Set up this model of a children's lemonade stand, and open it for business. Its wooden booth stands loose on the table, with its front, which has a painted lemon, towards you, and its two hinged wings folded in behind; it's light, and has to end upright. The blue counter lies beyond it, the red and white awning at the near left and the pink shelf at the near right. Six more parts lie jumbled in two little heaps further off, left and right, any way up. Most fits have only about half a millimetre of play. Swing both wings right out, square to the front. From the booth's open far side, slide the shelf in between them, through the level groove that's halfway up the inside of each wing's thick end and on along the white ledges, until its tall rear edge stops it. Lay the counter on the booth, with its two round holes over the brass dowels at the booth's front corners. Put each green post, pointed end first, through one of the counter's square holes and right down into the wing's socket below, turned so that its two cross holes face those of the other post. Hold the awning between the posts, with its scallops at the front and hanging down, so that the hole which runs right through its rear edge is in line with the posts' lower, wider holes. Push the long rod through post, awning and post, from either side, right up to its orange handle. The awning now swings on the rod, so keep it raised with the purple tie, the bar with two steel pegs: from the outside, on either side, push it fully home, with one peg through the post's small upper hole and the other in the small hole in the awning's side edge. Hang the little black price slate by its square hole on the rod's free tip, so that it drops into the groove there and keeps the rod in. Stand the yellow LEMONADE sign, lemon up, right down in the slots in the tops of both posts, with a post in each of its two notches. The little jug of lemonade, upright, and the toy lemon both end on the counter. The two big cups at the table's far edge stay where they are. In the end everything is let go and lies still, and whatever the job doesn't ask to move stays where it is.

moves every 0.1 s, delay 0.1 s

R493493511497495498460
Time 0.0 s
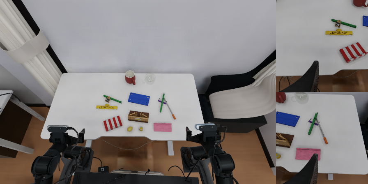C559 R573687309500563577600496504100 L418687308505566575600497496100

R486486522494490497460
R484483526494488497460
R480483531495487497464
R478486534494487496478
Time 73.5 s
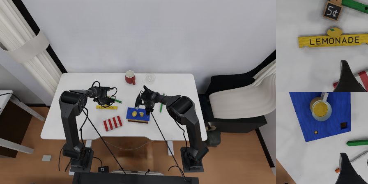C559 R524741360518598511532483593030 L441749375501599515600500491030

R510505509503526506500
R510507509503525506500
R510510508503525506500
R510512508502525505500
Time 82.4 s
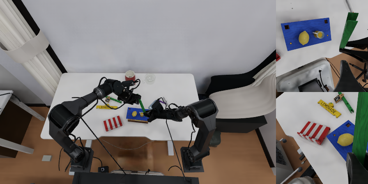C559 R508728346424557530555532578011 L496701351547588505587455479030

R492492490501493507490
R492492490501493507490
R492491490501494507490
R492491491501494506490
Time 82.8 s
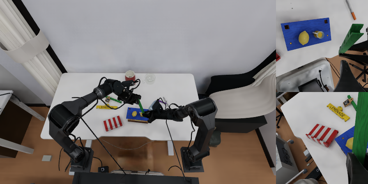C559 R506726344419552527548534581011 L496701351547588505587454479030

R492491491501494506490
R493492492501494506490
R494493494501496505490
R496495496501497503490
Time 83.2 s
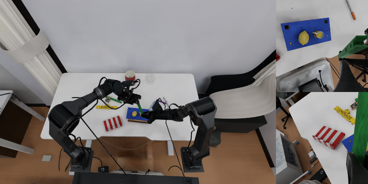C559 R505724342415548523543536583011 L496701351547588505587454479030

R497496498501498502490
R498496498
R498496498
R497496498
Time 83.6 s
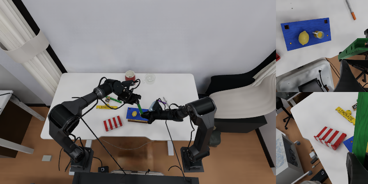C559 R504724342415548523543536583011 L496701351547588505587454479030

R498496499
R498497499
R499498499
hold
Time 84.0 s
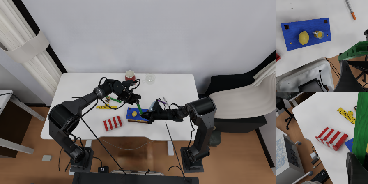C559 R504724341414547522541536583011 L496701351547588505587454479030

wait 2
L504514501
L508526501
L508525501
L506524502
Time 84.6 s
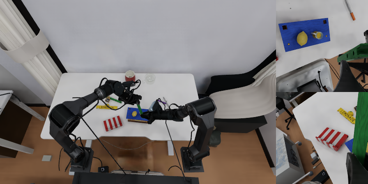C559 R504723341414547522541536583011 L498704351548587505586454480030

L505519502
L504517502
L503515502
L501513502
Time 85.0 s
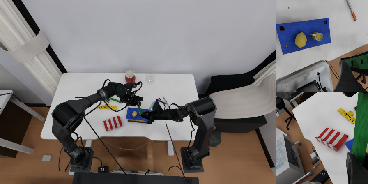C559 R504723341414547522541536584011 L500707351548587505586453480030

L500511501
L500510501
L499510501
L499509501500500500470
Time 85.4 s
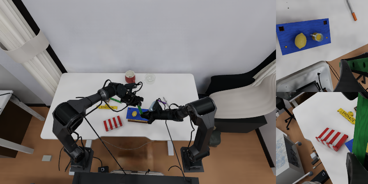C559 R504723341414547522541536584011 L500708351548587505586454480030

L499508501500500500470
L499505501500500500485
L500503501500500500489
L500503501500500500489
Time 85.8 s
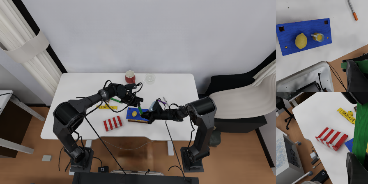C559 R504724341415547522542536584011 L500709351549587505586453479012

L500502501500500500489
L499502501
L499502500
R499499500500500501524
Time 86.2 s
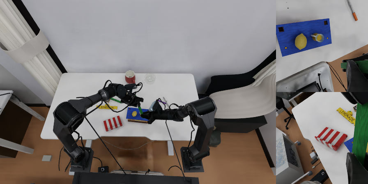C559 R504724341415547523542536584011 L500709351549587505586453479012

R499499500500500501524
R500500500500500500517
R501502501 L500496500
R501503501 L500495501
